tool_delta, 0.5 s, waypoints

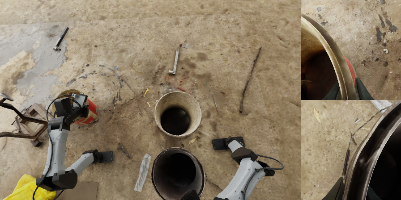R 92 745 -217, -36 93 -8, -40 -8 91, 17. L -469 782 263, 1 80 60, 97 15 -21, 14. Camera 1005, -8 93 35, 100 8 0

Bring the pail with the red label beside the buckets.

R498510449495510494483 L511517474496508511486
